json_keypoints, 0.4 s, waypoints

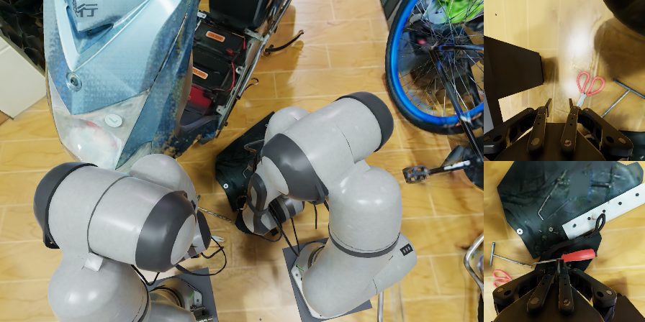R 272 -128 115, -4 1 -100, -28 -96 0, 6. L 152 141 131, -33 2 -95, 94 -8 -33, 40. Camera 87 -4 1212, 30 -7 -95, -23 -97 0
{"right": {"points": [276.8, -129.0, 234.7, 275.2, -115.1, 114.8, 267.9, -140.5, 114.9]}, "left": {"points": [191.5, 137.7, 244.8, 180.6, 138.1, 121.6, 124.2, 142.9, 141.2]}}

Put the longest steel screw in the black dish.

{"right": {"points": [232.5, -119.1, 231.5, 229.3, -108.3, 111.6, 224.2, -128.1, 111.7]}, "left": {"points": [191.5, 137.7, 244.8, 180.7, 138.1, 121.5, 124.0, 143.0, 141.3]}}
